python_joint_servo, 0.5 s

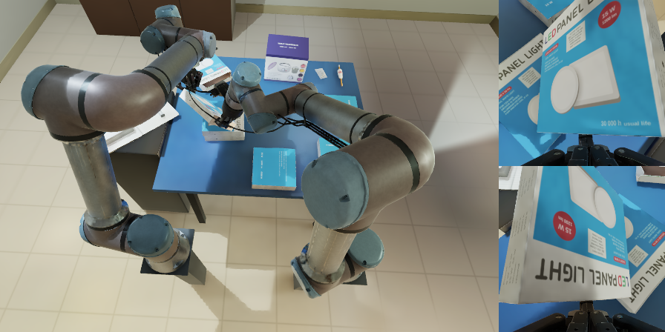R joints 118 -78 107 -135 -81 164, 444 131 178, 15 27 -95, 73 -68 -7, 0. L joints 80 -66 83 -93 -103 -55, 585 277 179, -26 -17 -95, -72 69 8, 0. Camera -189 28 986, 49 1 -87, 5 -100 2
right.servo_j([2.056, -1.361, 1.873, -2.359, -1.408, 2.854])
right.gripper.move(0.000)
left.servo_j([1.395, -1.159, 1.454, -1.619, -1.790, -0.961])
left.gripper.move(0.000)

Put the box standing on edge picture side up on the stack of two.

right.servo_j([2.061, -1.348, 1.885, -2.427, -1.490, 2.718])
left.servo_j([1.436, -1.221, 1.592, -1.826, -1.878, -1.024])
